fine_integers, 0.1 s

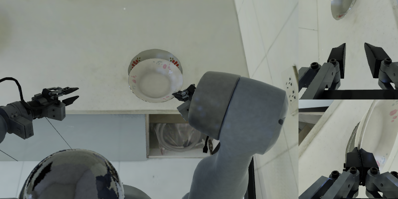R 430 -180 495, 47 57 -68, 45 51 73, 3. L 417 149 521, 63 -60 -50, -57 8 -82, 30. Camera -17 -101 1327, 46 1 -89, 2 -100 0
43015,-17964,49548,9232,24935,10998,278,41743,14906,52145,-13820,21296,-14256,2969

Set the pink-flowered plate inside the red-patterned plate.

46774,-17211,50642,9729,24493,10761,0,41721,14896,52123,-13814,21294,-14254,2952
